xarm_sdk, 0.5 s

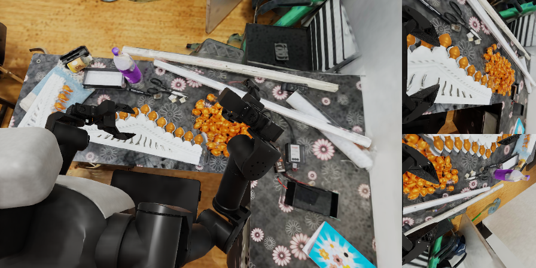R 460 -369 290, 65 31 -69, 73 -48 48, 92. L 356 19 95, 15 -63 -77, -97 -24 0, 92. Camera 116 -305 1019, 24 4 -97, 13 -99 -1
right.set_servo_cartesian([460.4, -368.9, 289.6, 145.4, -32.8, 77.0])
right.set_gripper_position(850)
left.set_servo_cartesian([355.6, 18.9, 94.7, 180.0, -40.1, -76.3])
left.set_gripper_position(850)

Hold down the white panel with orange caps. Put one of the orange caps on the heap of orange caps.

right.set_servo_cartesian([475.4, -258.1, 246.9, 146.0, 0.8, 117.2])
left.set_servo_cartesian([355.8, 18.9, 94.8, 179.9, -40.1, -76.3])
